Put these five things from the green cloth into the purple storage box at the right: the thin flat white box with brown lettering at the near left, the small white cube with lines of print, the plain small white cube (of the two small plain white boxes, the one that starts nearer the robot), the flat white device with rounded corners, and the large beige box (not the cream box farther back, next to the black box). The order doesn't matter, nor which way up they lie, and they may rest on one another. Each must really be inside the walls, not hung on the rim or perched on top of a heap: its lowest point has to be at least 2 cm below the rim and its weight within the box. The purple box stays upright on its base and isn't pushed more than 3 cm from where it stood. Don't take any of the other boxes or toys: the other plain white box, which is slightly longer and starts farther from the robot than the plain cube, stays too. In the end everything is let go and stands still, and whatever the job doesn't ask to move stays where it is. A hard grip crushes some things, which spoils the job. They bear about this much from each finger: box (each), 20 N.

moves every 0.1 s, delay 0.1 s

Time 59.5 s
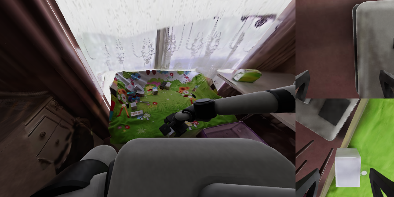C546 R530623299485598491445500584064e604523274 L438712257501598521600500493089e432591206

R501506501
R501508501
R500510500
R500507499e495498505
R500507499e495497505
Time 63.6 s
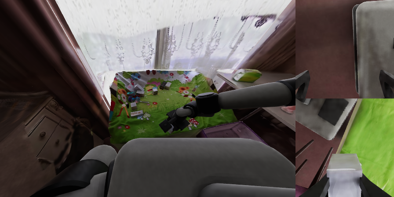C546 R530616300485598491446499584027e602515272 L438712257501598521600500493089e432591206

R500499498
R499499497
R499499497
R499500497
R500500498
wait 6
R507497507
R515495514
R532493525501503499500
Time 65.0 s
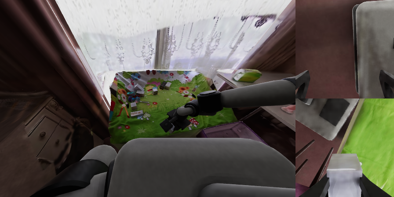C546 R531614299484598489445500583027e602512269 L438712257501598521600500493089e432591206

R544491532502504499500
R558492529502505499500
R566494526502506498500
R572497519502507498500
R572498516502507498500
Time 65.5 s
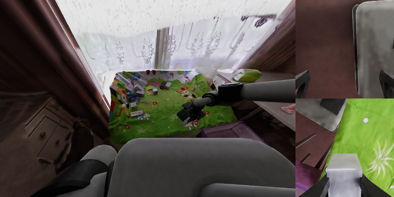C546 R554611310483598490450500587027e606509256 L438712257501598521600500493089e432591206

R573499510501508499500
R572499509501508499500
R573502501500508498500
R572503497500508498500
R571503491500508499500
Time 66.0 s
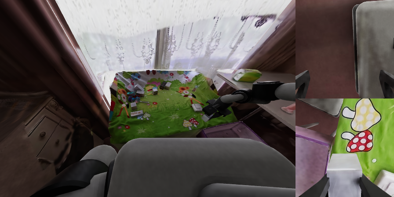C546 R592611313483598493462500592027e608508246 L438712257501598521600500493089e432591206

R571504488501508499500
R570505483501508499500
R568505481500508499500
R567506480500507499500
R567508480501506499500
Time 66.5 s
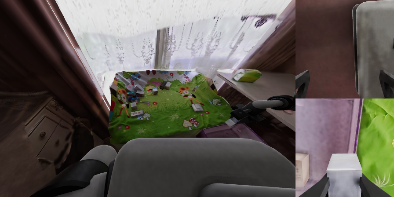C546 R625612305482598495473500596027e610512246 L438712257501598521600500493089e432591206

R561523480500505499500
R553538482499504499500
R529558489
R513568494499500501500e507549533
R500568498e504550527
